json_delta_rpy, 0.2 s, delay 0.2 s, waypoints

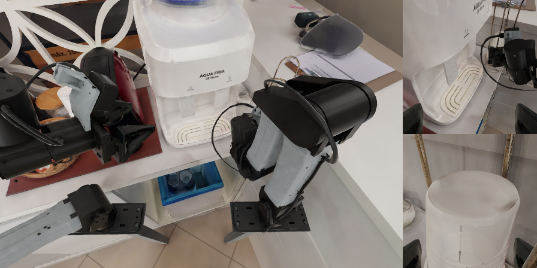R 294 -257 74, 79 -58 -20, -59 -81 1, 77. L 135 86 294, 64 -67 -38, -73 -69 0, 77. Camera -89 -38 571, 55 -1 -83, -1 -100 0

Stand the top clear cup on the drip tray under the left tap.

{"right": {"position": {"x": -1.7, "y": -1.3, "z": -1.5}, "rotation": {"roll": -0.3, "pitch": 0.4, "yaw": -0.1}}, "left": {"position": {"x": -0.6, "y": -0.2, "z": 0.2}, "rotation": {"roll": 0.2, "pitch": 0.4, "yaw": 0.7}}}
